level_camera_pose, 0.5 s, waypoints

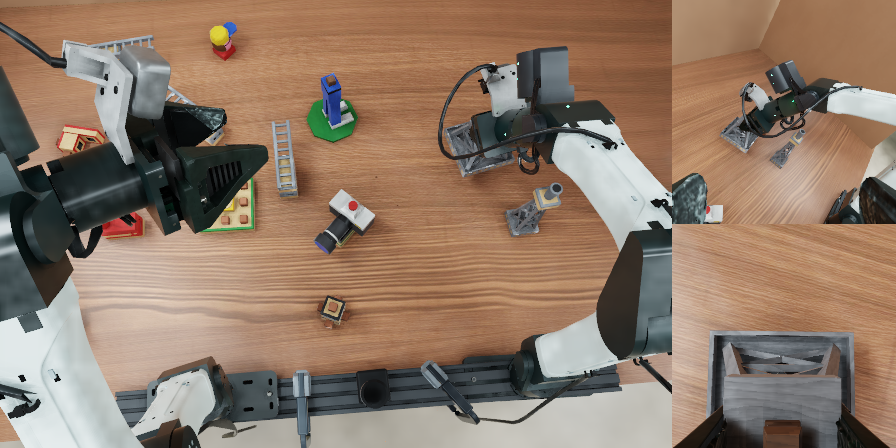R 244 786 415, -15 88 44, 95 1 30, 46. L -93 406 208, 82 29 50, 58 -43 -70, 63. Camera 883, -1 95 31, 100 1 0
R561696354485588544595501530046 L477602302582529550558457430063

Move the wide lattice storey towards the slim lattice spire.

R546697346483587546594500535029
